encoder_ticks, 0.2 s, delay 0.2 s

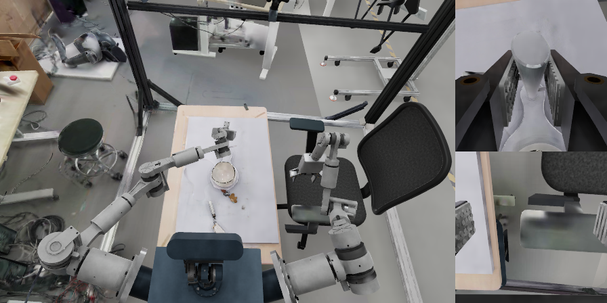R joints -60 79 119 -105 20 141 -3, 451 -414 208, -3 0 -100, 3 -100 0, 81. L joints 1 110 -33 -37 -34 69 -63, 679 -50 268, 64 -11 -76, -18 -98 0, 19. Camera -141 -31 1326, 56 -2 -83, 1 -100 3
1362,2949,3398,858,2272,3653,2013,81,2061,3297,1673,1630,1659,2838,1336,19

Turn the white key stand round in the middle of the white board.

1362,2949,3398,858,2272,3653,2013,81,2055,3298,1702,1651,1626,2824,1340,0
